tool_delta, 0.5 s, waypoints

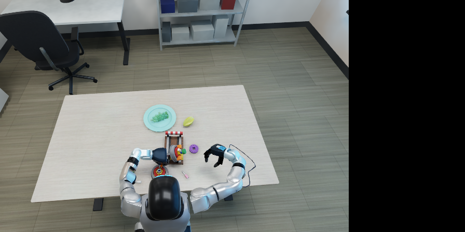R 197 1064 398, -47 57 -67, -81 1 58, 41, tips -56 57 113, -53 105 120, -62 49 36. L -87 1134 424, 6 100 3, 98 -5 -21, 10, tips 0 73 121, 0 91 127, 42 42 54. Camera 1215, -1 83 56, 100 1 0

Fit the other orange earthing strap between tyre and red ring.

R499500500500499501505t500501500i500499500 L496488497508496497490t500500500i500500500m500500500
